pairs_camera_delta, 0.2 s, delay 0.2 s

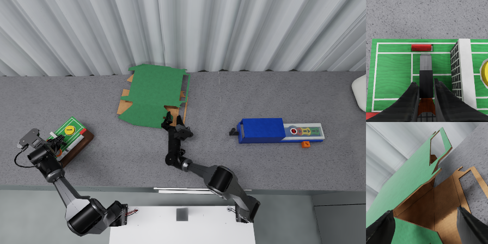R -45 -28 1073, -5 -87 49, 71 31 63, 61. L -569 107 934, -43 -1 90, 62 -73 29, 14. Camera 1056, 0 -38 -92

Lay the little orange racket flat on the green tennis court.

R: position x=+16 y=-6 z=-13 rotation rx=+2.0 ry=+0.4 rz=+4.0 grip=+1 | L: position x=-3 y=+8 z=+10 rotation rx=-2.4 ry=+0.6 rz=-0.3 grip=-14
